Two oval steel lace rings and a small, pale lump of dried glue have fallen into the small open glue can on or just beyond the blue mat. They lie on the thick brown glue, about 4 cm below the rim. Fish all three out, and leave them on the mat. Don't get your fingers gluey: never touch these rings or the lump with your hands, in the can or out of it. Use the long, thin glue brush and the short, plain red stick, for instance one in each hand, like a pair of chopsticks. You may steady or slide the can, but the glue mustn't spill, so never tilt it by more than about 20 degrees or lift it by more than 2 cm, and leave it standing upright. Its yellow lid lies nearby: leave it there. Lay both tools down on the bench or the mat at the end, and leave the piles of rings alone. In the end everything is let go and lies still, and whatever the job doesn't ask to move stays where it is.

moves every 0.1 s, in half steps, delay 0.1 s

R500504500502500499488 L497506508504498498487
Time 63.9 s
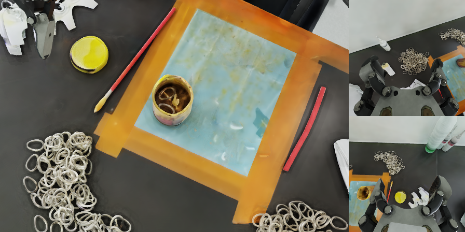C575 R448614302470560426408501539121e496605415 L573606228440556443430498571120e634600332

R503506501505502497488 L495514516506498495487
R505514502511502494481 L486530534514496488479
R507520501514502493488 L483544549522494482485
R503514501509502495493 L483526536513498491491
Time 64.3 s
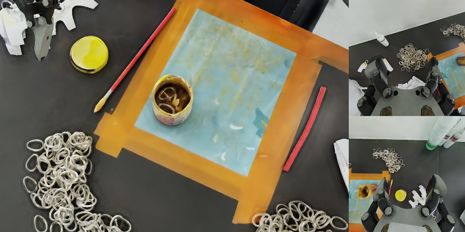C575 R449617303471566431408501540099e495605413 L572612234448567447427497568097e633600333

R504512500508502494487 L482524534513498491486e512496498
R506520503513504491488 L485540546521494484487e515494494
R504516500511502494492 L485536544517496485492
R506514499511502494488e478496489 L482534543515496485485
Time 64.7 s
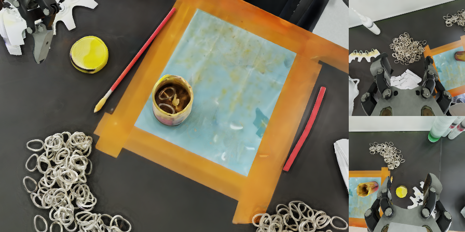C575 R450620303473572437409502542087e493606410 L570618241456577454424495565083e634599332

R508520503514504493489e473496487 L478542550521494484486e505496484
R505516502511502494493 L478532541517496489491e516492478
R504516500512502494487 L484534540517498485486
R504520503516504492488 L485544549522496482487
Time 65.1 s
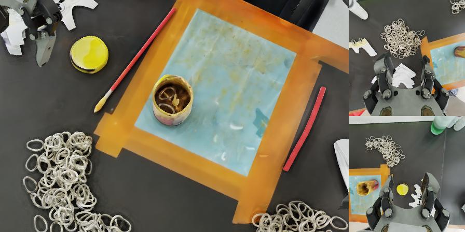C575 R451624304475579444410503544072e489605408 L567626250467587463421495561066e636598328

R504514500511502494492e472492490 L481536541516496487491e533478451
R507516501511502494487e469490492 L487534540517496485485
R505522504517502493488 L484540551521494480487
R504516500512502494493 L491530534515498481492e533442404
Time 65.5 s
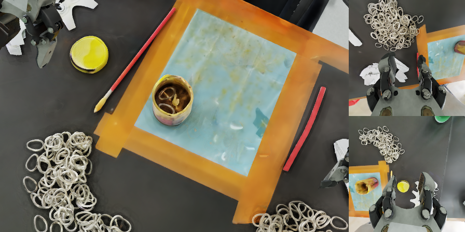C575 R452628305479586453411503546054e484603405 L563634260477594475416494555046e642591314

R504516500511504494487 L490522537516500483486e515430395
R508524503516504492488e408458505 L486522550523494479487
R502516504513500495492e412458509 L496514527511498483491
R491512505512500501489 L492514520510498488500
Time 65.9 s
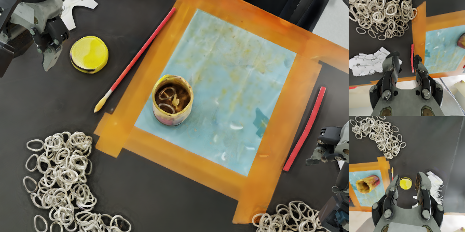C575 R453632305482591462413503548042e475599403 L560638268489599487415497552033e644579296

R504514503511502494490 L491522530514494488500e473470453
R505516504511502494494e451466492 L491522530513496486500e469472453
R496508502508500498500 L495512512506500490500
R496508502506500499500 L496514509504500495500
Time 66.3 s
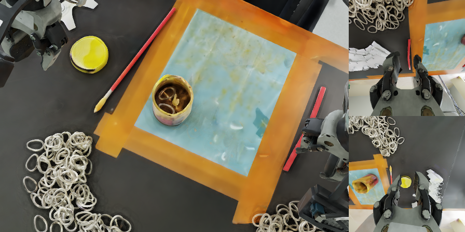C575 R454635306485593468413503550033e465594402 L559642274497600496413499550032e639575289

R501510502507502496500 L496518509504498495500
R504510503507502496500e469474492 L497520511504498495500e487488484
R500506500506500499500e468472494 L496516509e490482480
R496504502504500500500 L501512502501500497500
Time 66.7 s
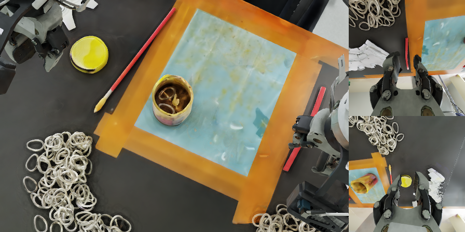C575 R455637306487595472414503550033e462591401 L558645276499600498413500549032e637575287

R498504501 L502512504
R501506502504502498500 L499512503
R503508501505502497500e473474491 L499514503e493490490
R502506499e467468492 L500512504e494486488
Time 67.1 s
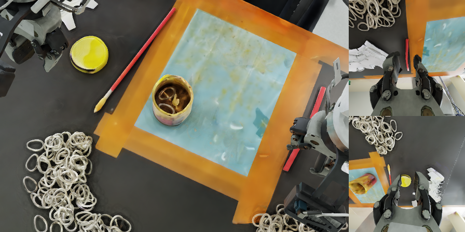C575 R456638306489596474414504551033e459588400 L557648277499600500413499548032e636573286

R491500500 L503504496
hold
hold
hold
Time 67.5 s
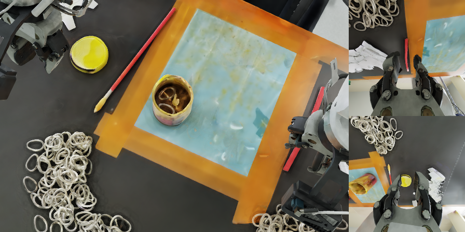C575 R455638306488596475414503551033e456585400 L558648277499600499413500549032e636573285

L502510499
L502518499
L503538505
Re478478498 L503554505
Re476472497 L504552507
